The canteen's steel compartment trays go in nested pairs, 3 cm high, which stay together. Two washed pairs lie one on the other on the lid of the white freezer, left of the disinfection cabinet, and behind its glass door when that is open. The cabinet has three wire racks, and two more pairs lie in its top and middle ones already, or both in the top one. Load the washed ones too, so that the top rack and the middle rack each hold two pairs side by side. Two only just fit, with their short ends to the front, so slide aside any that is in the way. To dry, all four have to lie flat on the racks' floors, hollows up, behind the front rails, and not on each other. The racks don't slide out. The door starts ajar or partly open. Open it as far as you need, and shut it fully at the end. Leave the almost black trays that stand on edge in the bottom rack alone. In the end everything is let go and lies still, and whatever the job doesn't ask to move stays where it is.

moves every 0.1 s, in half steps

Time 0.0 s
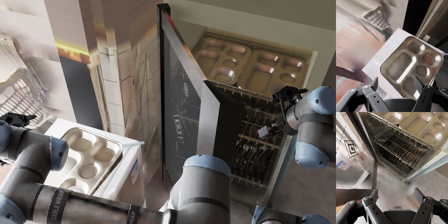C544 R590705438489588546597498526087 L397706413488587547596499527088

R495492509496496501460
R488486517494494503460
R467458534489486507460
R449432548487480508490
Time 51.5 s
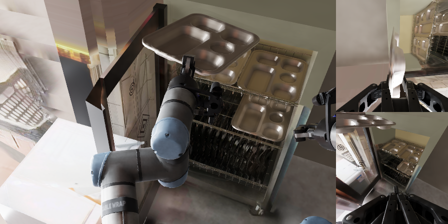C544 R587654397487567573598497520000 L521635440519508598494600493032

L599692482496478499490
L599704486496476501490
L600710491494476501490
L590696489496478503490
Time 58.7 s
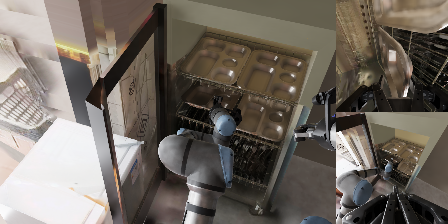C544 R587654397487567573598497520000 L557775550495548587477585452062

L496526499463500518500
L497524496466500516500
L497520494468500514500
L496512487472500513500
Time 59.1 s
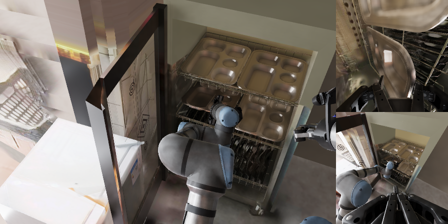C544 R587654397487567573598497520000 L557778550491560580472575440062

L492506481474500513500
L489496472481500510500
L484486466485500508500
L481486459489500505500
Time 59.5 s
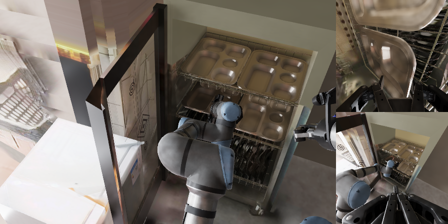C544 R587654397487567573598497520000 L556778547488566574469568434062

L480492453494500503500
L476490449
L475486446500500500500
L474462434509500495500
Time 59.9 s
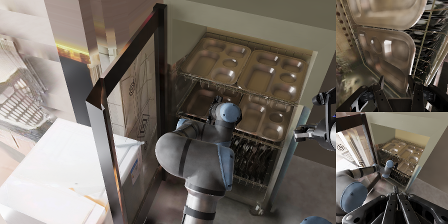C544 R587654397487567573598497520000 L553776541487567573468567433062

L472444422513500494500
L472420404519502490500
L472402390522502487500
L480390370522506487500
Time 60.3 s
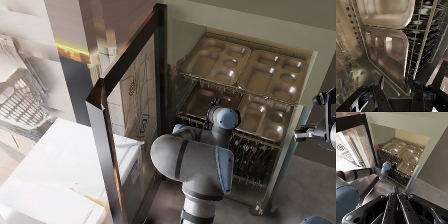C544 R587654397487567573598497520000 L550767531490562578471573438062

L487384353520508484500
L495378336518510484500
L503372321516512482500
L506370311514514482500
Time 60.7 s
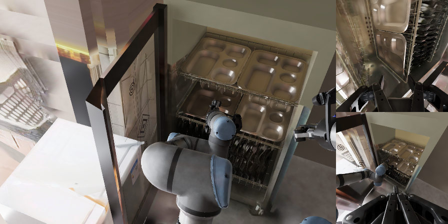C544 R587654397487567573598497520000 L549751512497555583474580446062

L509366306514516482500
L509366304514516482500
L509366302514516482500
L511368302512516481500
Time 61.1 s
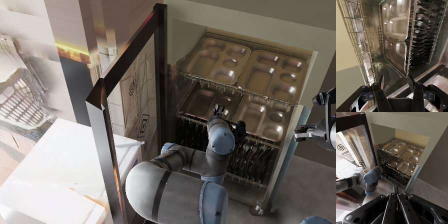C544 R587654397487567573598497520000 L550734489506549587477585453062

L511368304512516481500
L509382320512516483500
L509394338510514485500
L506420374507512489500
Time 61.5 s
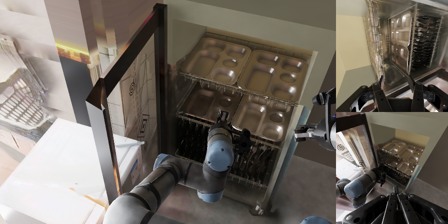C544 R587654397487567573598497520000 L551718467515544589480589459062

L504442404505508493500
L504466438503506494500
L503484462
L503494480
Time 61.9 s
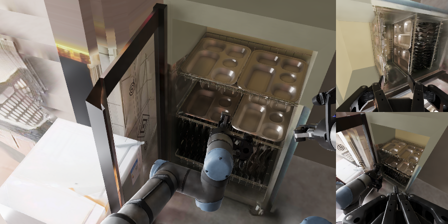C544 R587654397487567573598497520000 L551712458519541589482591462062

L501502490
L501504494
L502506496
L500506498
L502506498
L502506498
L502506498
L502506498
L500506498
L500506498
L500506498
L500504500
hold
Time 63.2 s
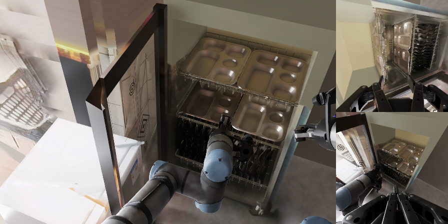C544 R587654397487567573598497520000 L552712457519541589482591462062

hold
hold
L496492501498500502460
L494484503498498504460
L483454506493496507460
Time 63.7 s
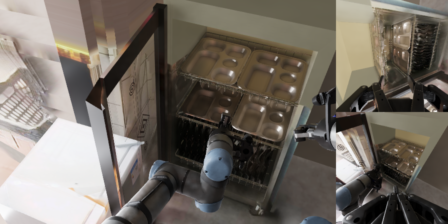C544 R587654397487567573598497520000 L551712457519542589481590461056

L477426509489496509490
L460386511482494514460
L448354512476492517466
L433326507469492520478
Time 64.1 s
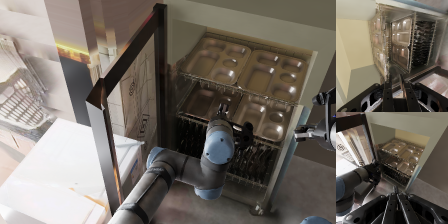C544 R587654397487567573598497520000 L548700459515549586478586454017

L419308502465492522478
L406298494463494521489
L397292489463496519500
L383294487464498516500
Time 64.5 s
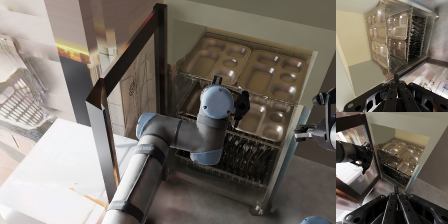C544 R587654397487567573598497520000 L537677460507563578472576441000

L373298488466502514500
L358310494469506506500
L347322501471510502500
L334336507476514497500
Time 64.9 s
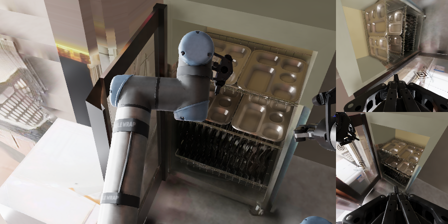C544 R587654397487567573598497520000 L523656459505572569468567433000

L323344510481516492500
L315356513487520488500
L307364514492520485500
L297382514498522482500
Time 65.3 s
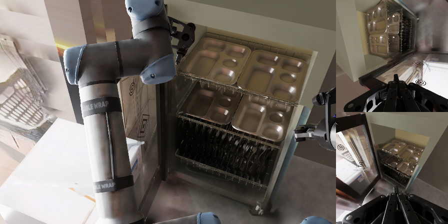C544 R587654397487567573598497520000 L498636461514577562465562430000

L289398513503524480500
L291434514507524479500
L295464512511524477500
L328504508511520479500
